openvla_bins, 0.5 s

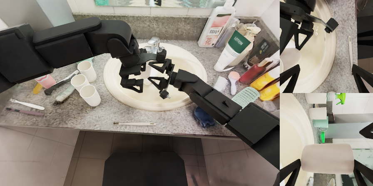R 48 -94 548, -92 -32 22, -2 -53 -85, 92. L 5 -49 446, 34 54 77, -12 84 -53, 96. Base. Camera 528, -1 -50 -87

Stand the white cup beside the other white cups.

128 128 128 128 128 128 223 122 80 144 130 125 129 250 128 128 128
